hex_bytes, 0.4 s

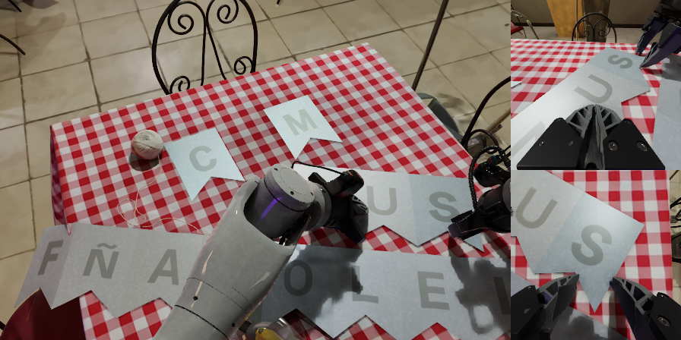R 387 707 385, -10 96 25, 93 0 37, 54. L 200 709 430, 69 63 36, 46 0 -89, 0. Camera 720, 0 81 59, 100 0 0

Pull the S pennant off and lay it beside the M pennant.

7EF8A580283D7FC74D61C8008008008007FE803FEE
